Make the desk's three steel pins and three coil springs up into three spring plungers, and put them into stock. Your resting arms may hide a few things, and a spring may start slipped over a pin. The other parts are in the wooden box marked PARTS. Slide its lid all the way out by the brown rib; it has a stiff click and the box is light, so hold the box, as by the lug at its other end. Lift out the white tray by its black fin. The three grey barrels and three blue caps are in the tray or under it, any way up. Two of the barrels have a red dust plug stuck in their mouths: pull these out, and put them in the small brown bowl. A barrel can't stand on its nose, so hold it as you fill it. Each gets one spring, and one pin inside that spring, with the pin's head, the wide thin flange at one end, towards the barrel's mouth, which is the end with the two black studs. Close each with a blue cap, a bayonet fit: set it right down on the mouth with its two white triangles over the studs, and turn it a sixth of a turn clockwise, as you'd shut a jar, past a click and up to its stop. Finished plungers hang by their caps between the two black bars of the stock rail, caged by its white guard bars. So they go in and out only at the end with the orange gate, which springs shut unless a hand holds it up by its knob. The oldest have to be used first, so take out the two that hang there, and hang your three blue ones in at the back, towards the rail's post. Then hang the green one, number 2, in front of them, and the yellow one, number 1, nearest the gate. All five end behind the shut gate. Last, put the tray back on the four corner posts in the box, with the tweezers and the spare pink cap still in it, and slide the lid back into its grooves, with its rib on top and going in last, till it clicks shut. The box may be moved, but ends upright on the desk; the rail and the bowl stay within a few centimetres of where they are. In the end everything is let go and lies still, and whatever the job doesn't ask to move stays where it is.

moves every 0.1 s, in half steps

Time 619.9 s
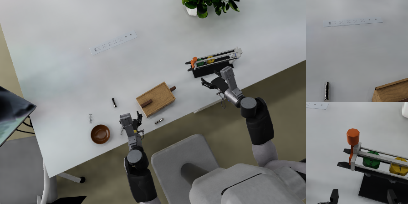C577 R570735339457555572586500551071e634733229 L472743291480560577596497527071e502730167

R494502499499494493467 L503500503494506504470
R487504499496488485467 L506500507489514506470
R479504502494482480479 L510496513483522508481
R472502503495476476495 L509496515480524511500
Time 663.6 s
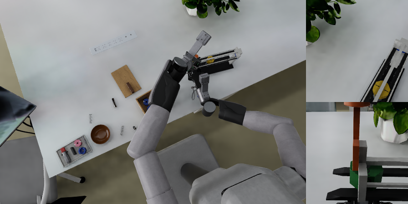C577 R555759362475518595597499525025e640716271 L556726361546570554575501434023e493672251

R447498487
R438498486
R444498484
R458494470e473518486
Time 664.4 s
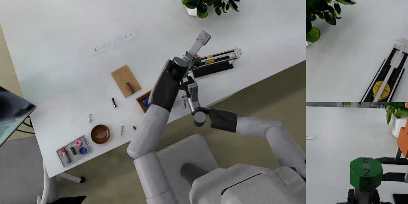C577 R542757347476522595597496526025e633721268 L556726361546570554576501434023e493672251

R514500469493494482490
R513508482487492470490e522496495
R514502489485492469490e520496496
R516504489484492471490
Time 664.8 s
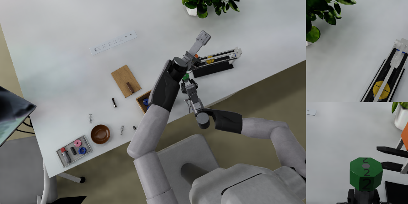C577 R545759343477534591593480531025e638720267 L556726361546570554576501434023e493672251

R516504489487490470490
R513500490487488470490
R512498492487486470490
R512498492486486472490e511492505
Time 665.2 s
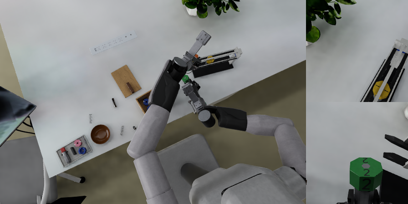C577 R549762339479552583581462544025e641716270 L556726361546570554576501434023e493672251

R514498493486486472490e509494504
R514504489484484473490
R515502491485482474490
R515496496487482475490
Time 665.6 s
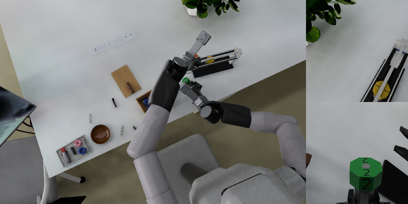C577 R552764337481564574568454557025e643714272 L556726361546570554576501434023e493672251

R514500493485482474490
R512500492485482476490
R512500492485480476490
R514500493486478476490e504448545
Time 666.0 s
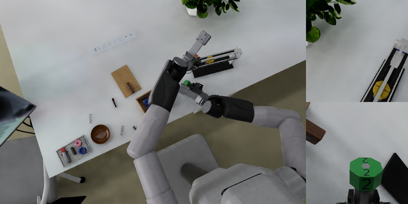C577 R555766333485578561547451574025e643707278 L556726361546570554576501434023e493672251

R515500496486478478490e504436550
R519498502486476476490
R517498501486476478490
R518500499486476478490
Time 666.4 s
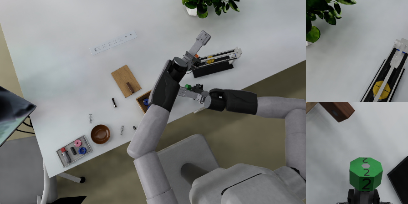C577 R559768329489588547525457587025e643694287 L556726361546570554576501434023e493672251

R519496502485476480490
R518494504487476481490
R518496504486476483490
R515500500483474484490e472406533
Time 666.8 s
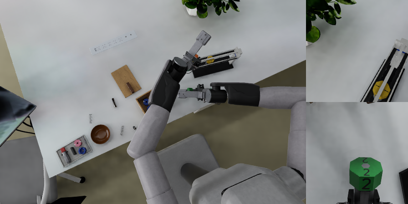C577 R562770327493594534506466594025e641681294 L556726361546570554576501434023e493672251

R514498502485472485490e465406528
R516494507488472484490
R516498503485474485490
R516502498482472487490
